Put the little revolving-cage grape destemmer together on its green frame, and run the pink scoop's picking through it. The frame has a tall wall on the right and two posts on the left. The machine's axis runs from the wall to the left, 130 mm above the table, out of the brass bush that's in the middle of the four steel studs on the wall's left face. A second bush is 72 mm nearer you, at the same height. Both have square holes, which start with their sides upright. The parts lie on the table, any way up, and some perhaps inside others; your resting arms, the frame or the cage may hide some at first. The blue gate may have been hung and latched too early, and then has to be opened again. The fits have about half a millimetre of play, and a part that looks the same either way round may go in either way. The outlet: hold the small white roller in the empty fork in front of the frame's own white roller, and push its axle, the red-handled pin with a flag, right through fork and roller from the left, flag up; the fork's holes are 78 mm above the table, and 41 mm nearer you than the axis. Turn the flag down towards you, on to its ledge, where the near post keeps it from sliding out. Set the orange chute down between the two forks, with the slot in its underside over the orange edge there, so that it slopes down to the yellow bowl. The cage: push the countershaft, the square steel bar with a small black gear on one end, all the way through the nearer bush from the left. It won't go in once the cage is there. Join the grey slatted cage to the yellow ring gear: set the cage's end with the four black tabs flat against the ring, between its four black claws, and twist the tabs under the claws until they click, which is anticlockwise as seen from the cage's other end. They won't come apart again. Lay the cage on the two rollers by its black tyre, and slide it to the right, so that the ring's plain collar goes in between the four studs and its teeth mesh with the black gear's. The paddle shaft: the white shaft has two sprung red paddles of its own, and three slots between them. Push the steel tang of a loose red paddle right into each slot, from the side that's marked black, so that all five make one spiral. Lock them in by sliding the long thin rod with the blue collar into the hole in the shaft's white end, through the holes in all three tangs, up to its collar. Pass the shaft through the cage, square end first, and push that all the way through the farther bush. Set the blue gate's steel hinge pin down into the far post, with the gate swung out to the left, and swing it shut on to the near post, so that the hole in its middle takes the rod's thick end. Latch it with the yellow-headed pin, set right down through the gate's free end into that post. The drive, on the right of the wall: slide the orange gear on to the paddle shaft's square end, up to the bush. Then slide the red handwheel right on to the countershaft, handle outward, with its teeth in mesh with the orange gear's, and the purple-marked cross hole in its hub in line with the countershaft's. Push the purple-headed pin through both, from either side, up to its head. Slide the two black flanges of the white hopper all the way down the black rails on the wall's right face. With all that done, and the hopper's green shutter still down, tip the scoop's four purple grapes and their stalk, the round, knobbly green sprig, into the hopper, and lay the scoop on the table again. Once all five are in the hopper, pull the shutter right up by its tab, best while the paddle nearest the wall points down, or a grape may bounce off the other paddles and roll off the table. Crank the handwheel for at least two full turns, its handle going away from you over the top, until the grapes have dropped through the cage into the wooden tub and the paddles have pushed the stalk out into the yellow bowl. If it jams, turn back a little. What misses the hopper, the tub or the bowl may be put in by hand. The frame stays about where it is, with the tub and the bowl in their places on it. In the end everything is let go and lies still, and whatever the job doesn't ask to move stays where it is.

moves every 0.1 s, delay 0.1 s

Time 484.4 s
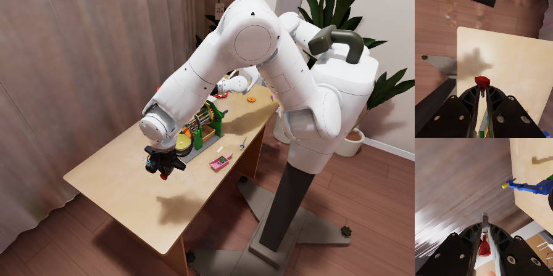C545 R467645474400505492508579439010e585594512 L462668377492599507413490549011e519544367

R517506494502492500491 L502482516498510501490
R529508492502490502491 L504479517497514501490
R528511496501492501491 L503479517498513502490
R525509492501491500491 L503478517497513502490
R526507487503488501491 L505474520496516502490
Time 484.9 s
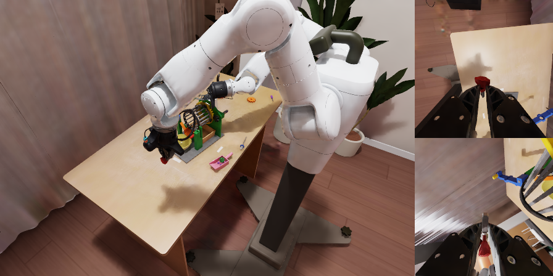C545 R478649469403503475517581444010e590593515 L464657385491600504427491567011e526539372

R518505492502492501491e512503505 L502480517498512502490
R506500486501491500491e503503502 L502480516498512502490
R501494474500487501491 L503475519496516501490
R499494481501490501491 L501479517497512502490
R493493480501491500491 L500482515498510502490
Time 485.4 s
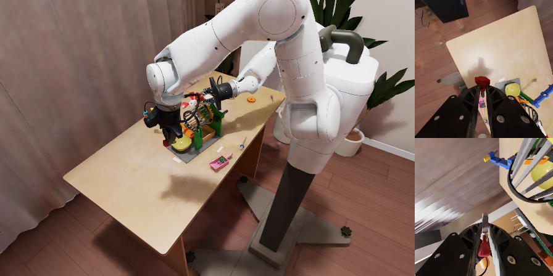C545 R484649460410503456527583450010e592593515 L466647394490599501446494584011e533535375

R488489473500489500491 L503480515497512501490
R487486470500489501491 L501478517498513502490
R486487472501489501491 L501478517498513502490
R486487470501488501491 L502478518497513502490
R486487471500489501491 L502478518497513503490
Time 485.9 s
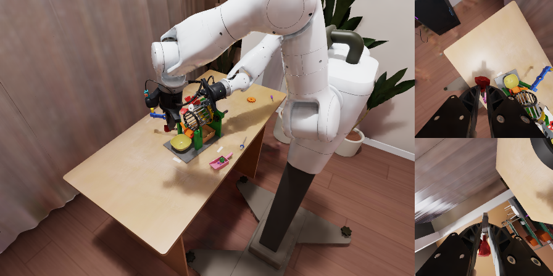C545 R478644444422503437537583459010e583592511 L467636403488599498468498595011e538533377

R488489474500490500491 L502480515498512502490
R490491478500491500491e487504492 L501483513498510501490
R491492482500493501491e490505493 L500486511498507502490
R492494486500495501491 L501489509498506502490
R494496488500496500491 L502491507499506501490
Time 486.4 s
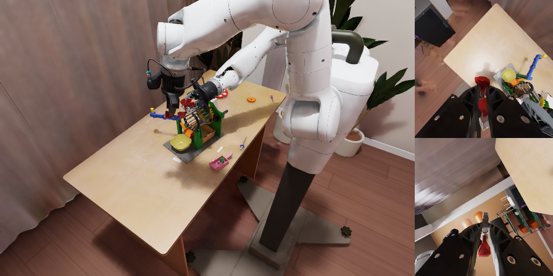C545 R473640434432503426542584465010e576592506 L468629408485599497483501599011e541532378

R495496491500497500491 L501492507500505500490e498499492
R498497495 L500494504e496500490
R499498498 L502496504500502501490
L504497504499503501490
L506497504499503500490
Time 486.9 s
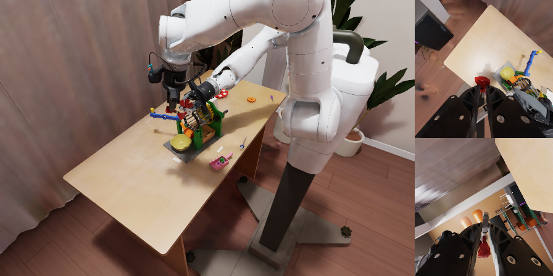C545 R472639431434504425543584466010e574592504 L469626410485599497489501599011e541532376

L506497504499503500490
L506498503e500499491
L504499502e498499491
L502499502
hold
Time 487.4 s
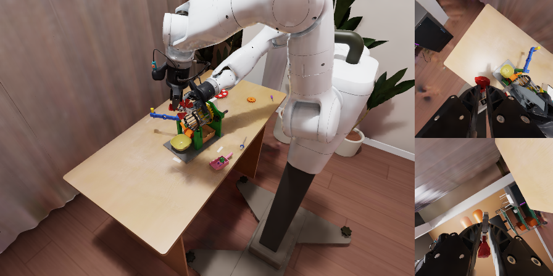C545 R472639431434503425543584466010e574592504 L471626412484599496492502600011e542531375

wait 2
L501499500499499501490
L502498500497498501490
L504498501496497501490
L503498502496497501490
L502500501497498501490
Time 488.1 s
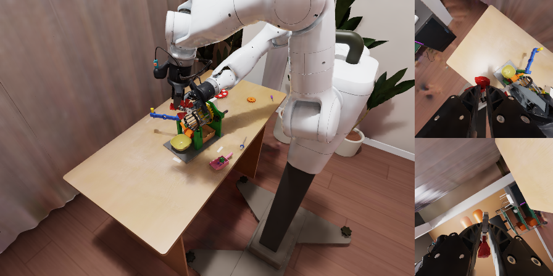C545 R472639431434503425543584466010e574592504 L472625412484598492489506599011e543531377

L501501501
L503502500e499500496
L505503500e500499495
L507503500
L507503500
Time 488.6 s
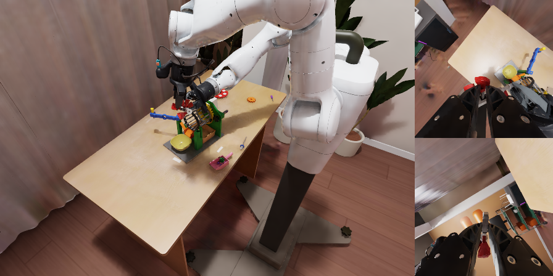C545 R472639431434503425543584466010e574592504 L474625413483598490487508599011e543531377

L506503500
L506503500
L507503500
L506503500
L504502500
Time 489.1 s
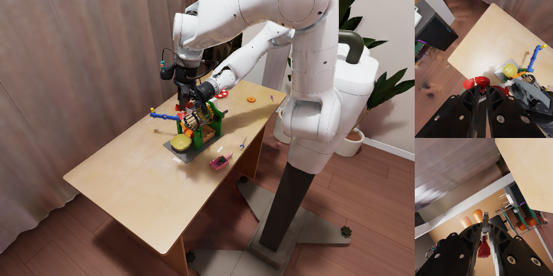C545 R472639431434503425543584466010e574592504 L476627413483598490487508599011e545531377

hold
hold
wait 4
L500500500500500500514
hold
hold
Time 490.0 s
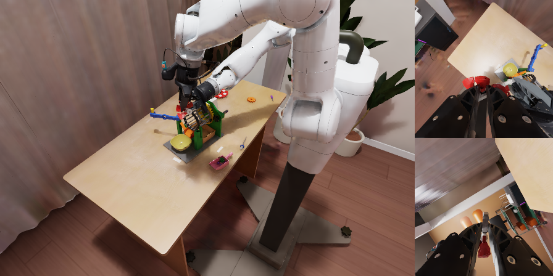C545 R472639431434503425543584466010e574592504 L477627413483598490487508599017e546530377

L500500500500500500492
L500500500500500500490
L500500500500500500494
hold
hold
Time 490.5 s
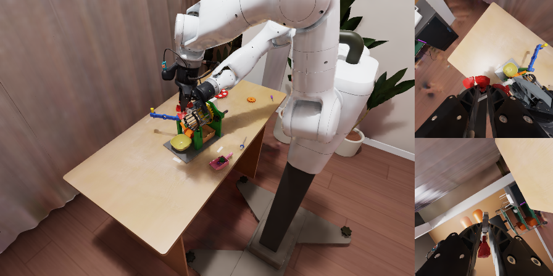C545 R472639431434503425543584466010e574592504 L477627413483598490487508599014e546530377

hold
L501491501
L503482502
L503470504
L504463505
L501475504
L498491503
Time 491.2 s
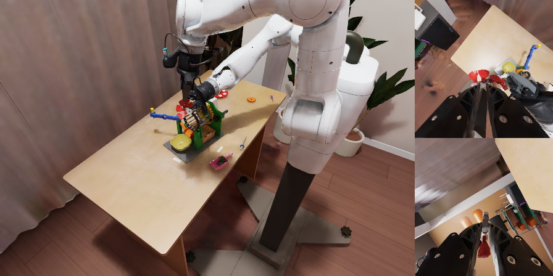C545 R472639431434503425543584466010e574592504 L479615414483598490487508599014e550529376

hold
hold
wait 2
L511504498500493496540
L522507495500485493540
L525509492499483492540
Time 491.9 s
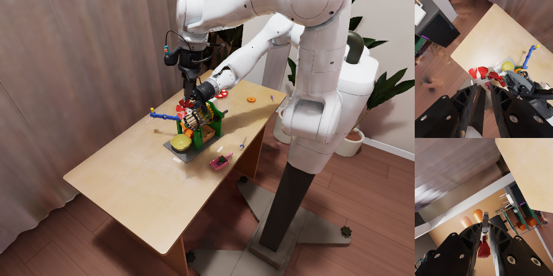C545 R472638431434503425543584466010e574592504 L483616414488599490480508598037e551529376

L525508492499483492528
L525508493500482492515
L525508493500482492505
L526508492499483491500
L526508493499483491500
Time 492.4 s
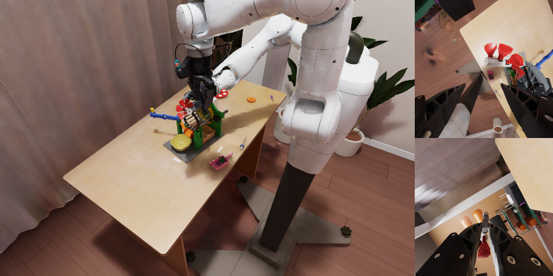C545 R472638431434503425543584466010e574592504 L496620411507599488452514587074e552529377

L525508494499482492500
L524509494499482492500
L522510495498483492500
L521510497498483491500
L519512499498483491500
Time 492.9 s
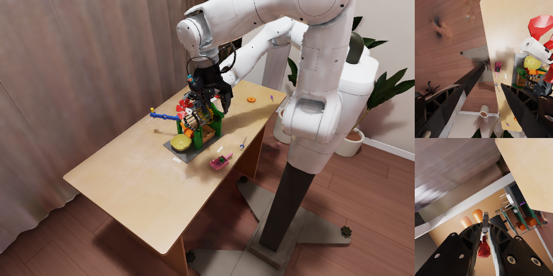C545 R472639431434503425543584466010e574592504 L510625410527596493428525565074e552529378

L518513500497483491500
L516514502496483490500
L514515504496483490500
L512516506495483490500
L511517507495483490500
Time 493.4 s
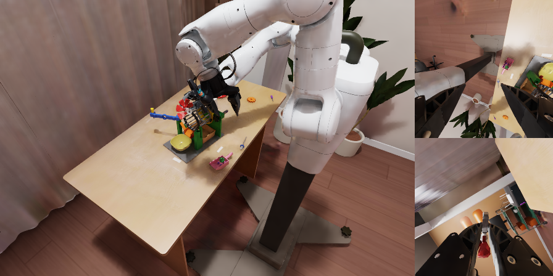C545 R472639431434503425543584466010e574592504 L517631412543590498418540541074e547531380

L509518508495484491500e476508503
L507518509494484491500e473509501
L508517513495484489500
L508518513495484490500
L507518511495484490500
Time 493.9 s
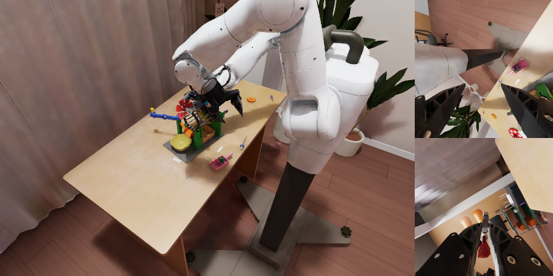C545 R472639431434503425543584466010e574592504 L522639418558581506419557511074e536535384

L506518510495484490500e474513499
L506518510494484490500e473514496
L508517512495484489500
L507518512495484490500
L506519510495484490500
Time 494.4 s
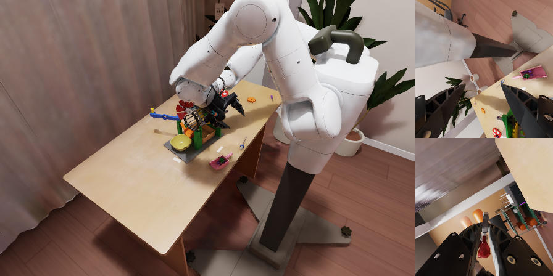C545 R472639431434503425543584466010e574592504 L526649426569570519433572480074e524543386

L506519508495484491500e479515497
L506520507494483491500e480515496
L509518508495483490500
L508520506495484490500
R500496499 L508521504494484490500
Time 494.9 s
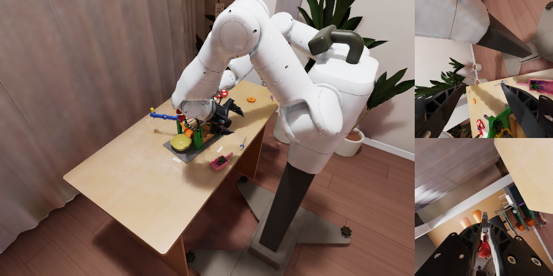C545 R472640432434505425544584467011e574592504 L529658432571561536455578457074e516550387

R500494498 L508522503493483490500
R500496498 L507522502494483490500
R499496500499499501488 L508523500494483490500
R499496500499500500486 L508523499493483490500
R499496500499500500485 L508523498493483490500
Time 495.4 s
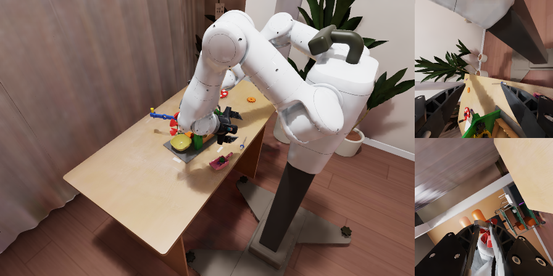C545 R472638431435503424543584466013e574592504 L531667435567554551481579441074e510557389

R502509500502499499491 L506522501494483491500
R502509501502500499491 L506522500494483491500
R501505500501500499491 L506522500495483491500e486520496
R501502500 L506522500495483491500e487521495
L507521502495483491500
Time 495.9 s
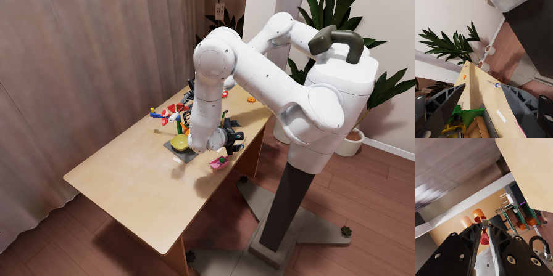C545 R472638431435503424543584466010e574592504 L532678437556550566514573433074e504567390

L507522502494483491500
L508522501494483491500
L508521501495483491500
L508521501495483491500
L507521502495483491500
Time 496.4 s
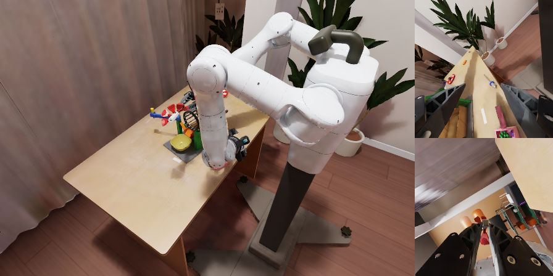C545 R472638431435503424543584466010e574592504 L534689439540549577545563437074e500578390

L507521502495483491500
L507521502495484491500e492526492
L508519501495485492500e493524491
L506516501496487493500
L506512501497490494500
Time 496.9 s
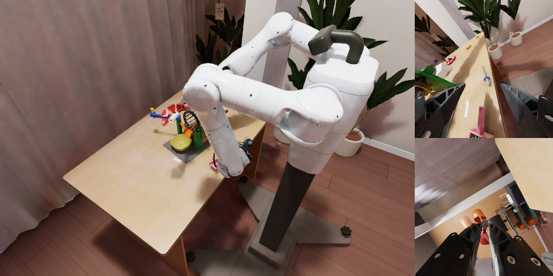C545 R472639431435503424543584466010e574592504 L536700440523552582570550449074e496590389

L504507501499494497500
L503505501499495497500
L502507500498494497500
L503507500498494497500
L503507500498494496500
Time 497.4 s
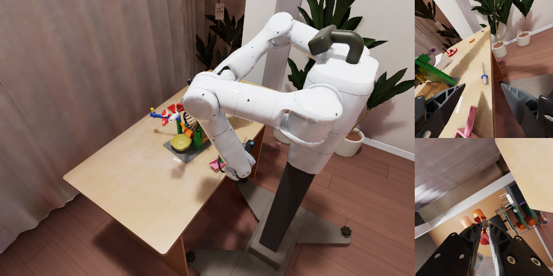C545 R472639431435503424543584466010e574592504 L537704441516554583579544457074e496596388

L503507501499494496500
L503506501499495497500
L501503500499497499500
hold
hold
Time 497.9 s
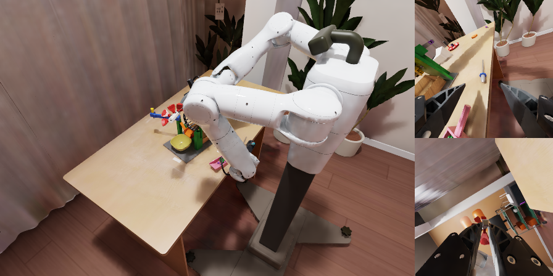C545 R472638431435503424543584466010e574592504 L538707441511555583583540462074e496600388

hold
hold
L501502503500500499460
L501504506500500500460
L501505508500500500463
L501505508501500500481
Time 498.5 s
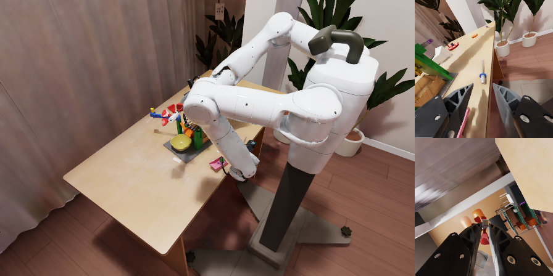C545 R472638431435503424543584466010e574592504 L538707443511555583584539463036e496601388

L501505508501500500493
L502506508
L502506510
L502507510
L501505508
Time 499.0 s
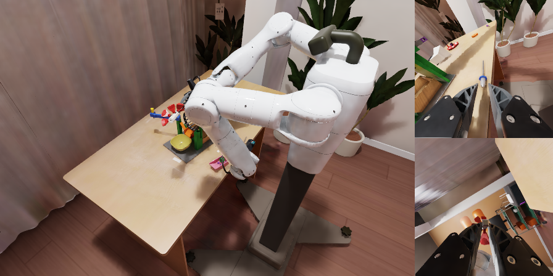C545 R472638431435503424543584466010e574592504 L538710447511554583584540463023e497603390

L501505506
L501504506
L501504507
L501505507
L501505507
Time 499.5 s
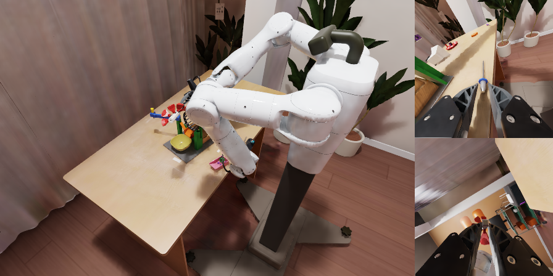C545 R472638431435503424543584466010e574592504 L539712451511554583584540463023e497606392

L501503504
L501501502
hold
hold
hold
L500501500500500500476
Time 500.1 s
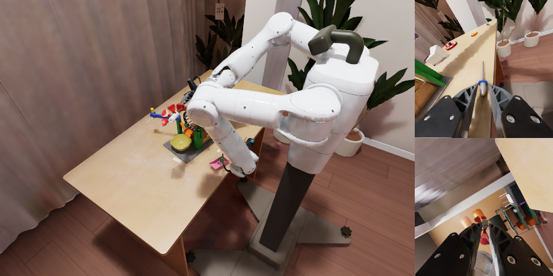C545 R472638431435503424543584466010e574592504 L539713452511554583584540463023e498606393

L500501500500500500476
L500500500500500500489
L500500500500500500490
L500500500500500500490
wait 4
R502503514504502500491 L498489500
R505506529508505501491 L496479499501499501490
R505506536509506501491 L494474499
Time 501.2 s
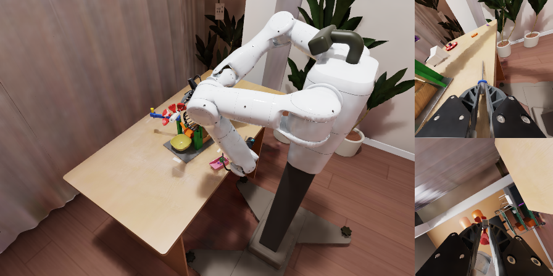C545 R473640437432507427542586470010e577590506 L538709452510554584584540464011e497603392

R506505533509506501491 L488472497504498503490
R505505533509506501491 L480470496506497504490
R506505532508505501491 L478471494506497504490
R504504520505503501491 L486481497504498503490e496488482
R504504520506504501491e513499507 L486481497504497503490e496489481
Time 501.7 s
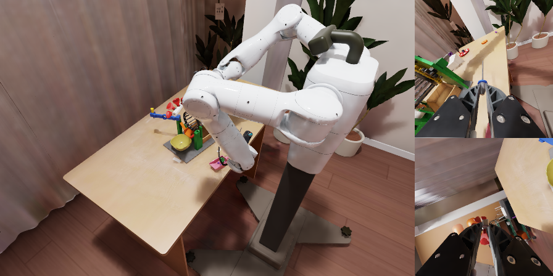C545 R476642453426516434538590479010e585586511 L531697450504548588583548470011e495593386

R505505527508505501491 L482473497506497503490
R504503533508505501491 L478469495507497504490
R503503521505503500491 L484480496504497503490
R504504522506504501491 L484481497504497503490
R505506528508505501491 L479475497506497504490
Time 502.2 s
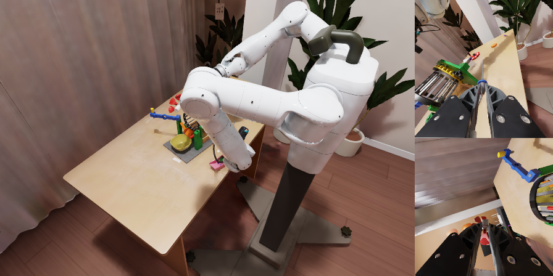C545 R477645464422522442536592487010e590584513 L523686449498540592581554478011e494587379

R505506534509506501491 L474472496506496505490
R503503520506503501491 L484483497504497503490
R504503521505503501491 L482485499504497503490e500493484
R505505529508505501491 L475482499504496504490e501491481
R506506536509507501491e507488499 L468479500505495506490
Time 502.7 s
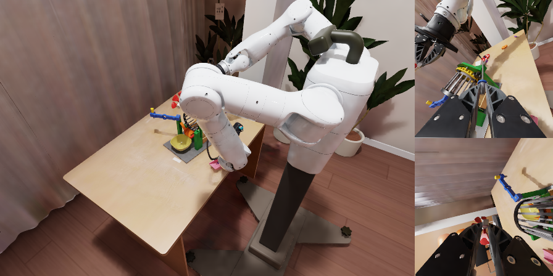C545 R480647478417528451534594496010e595582515 L513676448490532594578561487011e495582372

R506505533509506501491e504487498 L466482501505495506490
R506507532509505500491 L464486501505495506490
R505505532509505501491 L463487502504495506490
R503503522506504501491 L477491501502496504490
R503502520505503501491e496490495 L478492501502496504490
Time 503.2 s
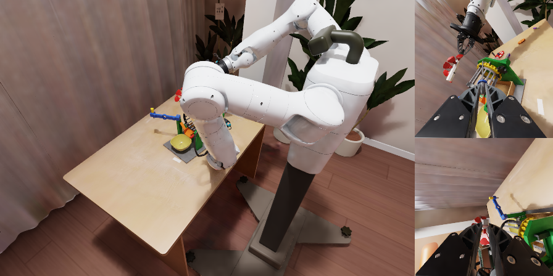C545 R482650494413533464532594508010e599578515 L496668448480523595572569498011e496578366

R503503522506503501491e493487493 L475492501503496504490
R504505523507504500491 L474491502503496504490
R503504518505503501491 L480492502502497503490e500501491
R502502514504502501491 L484493502502498503490e500502491
R501502511503502500491e490490492 L488495501502498502490
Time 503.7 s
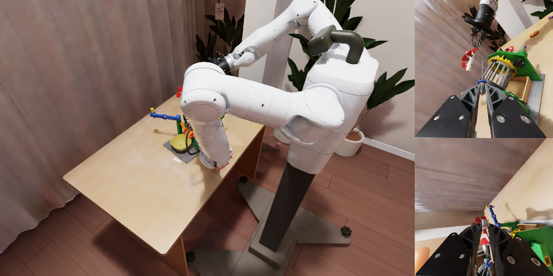C545 R484652504410534472532594514010e598575514 L486665449473519594568573505011e496578364

R501501505e486488490 L492496503
L493497504501499501490
L493496505
L495497505501499501490
R499499498e489493492 L495497505
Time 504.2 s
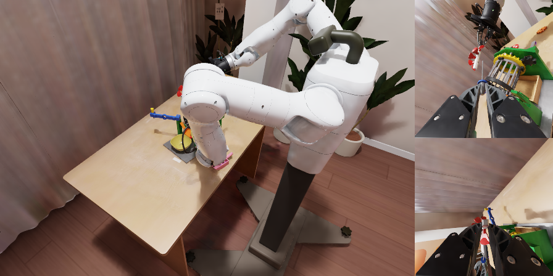C545 R484652506410535474532593516010e595572511 L482663451471517594566575507011e496578363

Re487491490 L495497505501499501490
L497497503
hold
hold
hold
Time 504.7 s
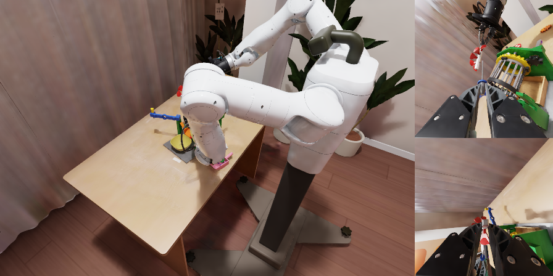C545 R484652506410535474532593516010e593571510 L480663452470515594565575509011e496578364

hold
hold
hold
hold
hold
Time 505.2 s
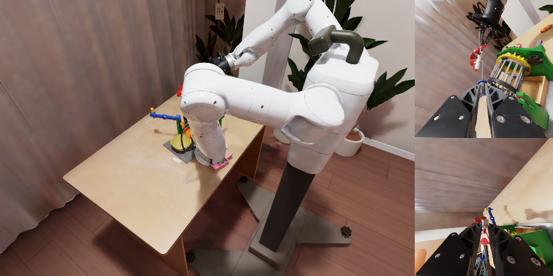C545 R484652506410535474532593516010e593570509 L480662452469515594565575509011e496578364

R503496500494501499491 L493487502501504506490
R507492500487501497491 L487473505503507513490
R505494502491501498491 L487480503502504510490
R504492503492501499491 L487480502502504509490
R507491501488501497491 L486473503503508513490
R504493503492502498491e504497500 L487480502502505510490
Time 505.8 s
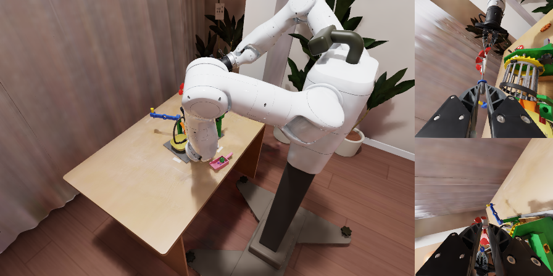C545 R487649505411534468536593499010e596570510 L476652454478507597552585506011e497574363

R504493503491502499491 L486482502502504509490
R508492500487501497491 L486477503503507513490e501498492
R506495502492501498491 L479480505504508516490e498505495
R501497503 L478488506504508515490
L478504506504508515490
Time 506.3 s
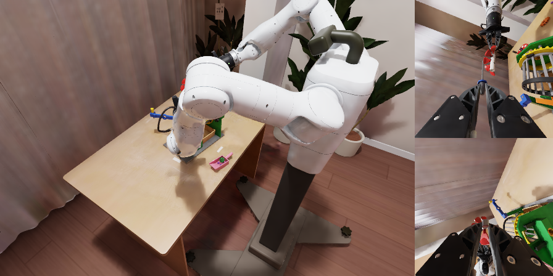C545 R490646506412532465539590483010e598569511 L468641456490497599532594506011e497574361

L478514506503508515490
L486515504501504508490
L490514503501503506490
L491514504501504507490e495525501
L490514503501504506490e496526498
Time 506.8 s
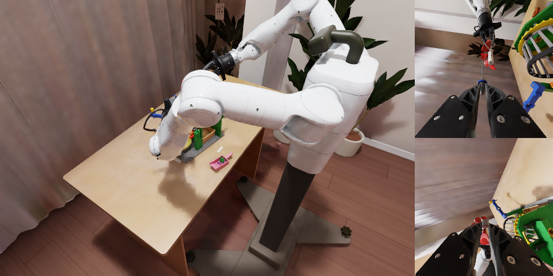C545 R490646506412532465539591483010e598569511 L460647459503492600512599508011e494586367

L490510501501502504490
L492510501501502504490
L496508502501502503490
L499507504500501502490e499512497
L501505506500502502490e499511495
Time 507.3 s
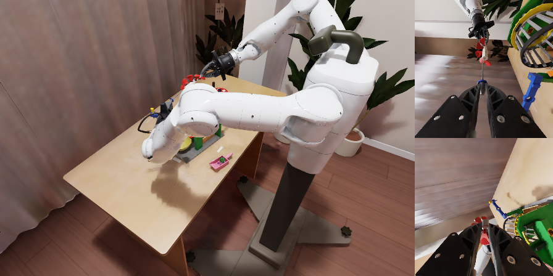C545 R490646506412532465539591483010e598569511 L457650460507490599507599509011e493594368

L499503505501501502490
L499504505500501502490
L501503503
hold
hold
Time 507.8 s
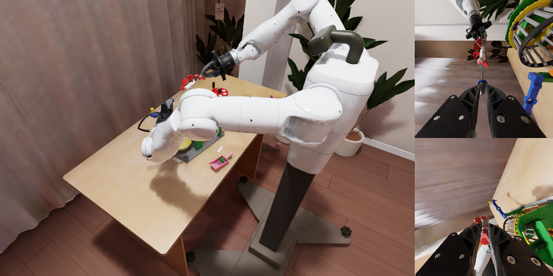C545 R490646506412532465539591483010e598569511 L457651463509490599504599510011e493597368

hold
L502500501
L503499501499499499490
L503499502
L501499501
L501500502
L503499503e500502494
